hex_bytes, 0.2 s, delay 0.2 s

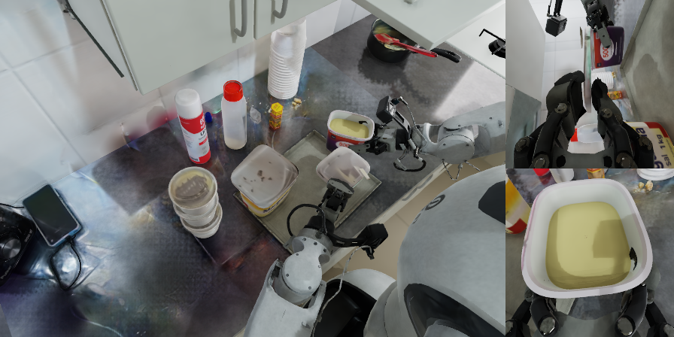R 289 746 557, -87 38 32, 40 18 90, 87. L 209 676 364, 49 10 87, -8 99 -7, 8. Camera 820, 1 85 52, 100 -1 0

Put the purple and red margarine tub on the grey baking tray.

7DD7877FF97C7EF6BA540800800800800800800FB7
